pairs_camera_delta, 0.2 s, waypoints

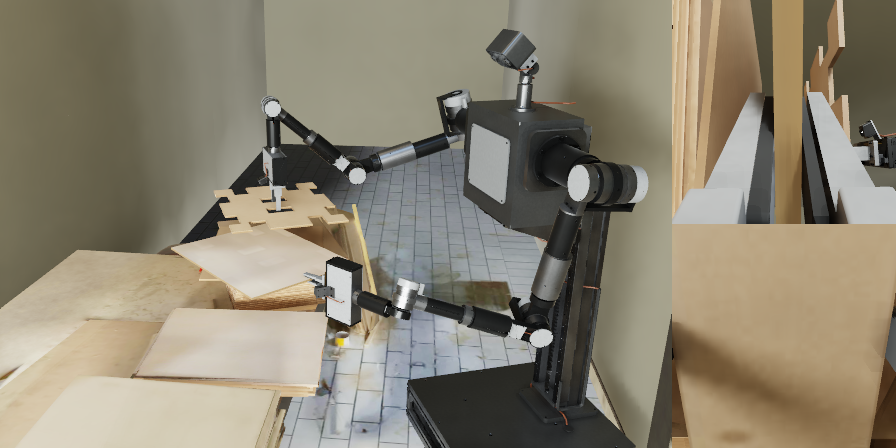R -185 -65 2137, 1 94 34, -28 -32 90, 59. L -71 138 1785, -75 -24 62, 1 -94 -34, 5. Base. Camera 913, 0 -94 -34

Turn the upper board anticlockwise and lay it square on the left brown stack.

R: position x=+0 y=+0 z=+0 grip=-19 | L: position x=+12 y=+5 z=-18 rotation rx=+0.6 ry=-9.7 rz=-2.8 grip=-5 | base forward=+0 left=+0 turn_left=+0.0
